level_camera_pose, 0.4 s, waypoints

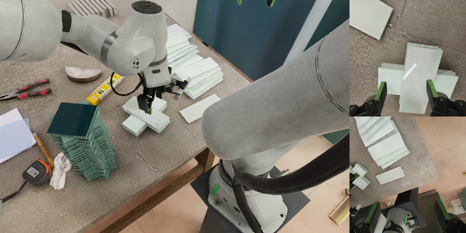R 228 388 684, -14 99 -7, 97 15 17, 91. L -65 647 530, -1 100 1, -44 0 -90, 70. Camera 710, 0 80 59, 100 -1 0
R557597421486599493597515517091 L484662383499600501456500410070

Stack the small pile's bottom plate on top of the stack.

L504663386500600499506499400070
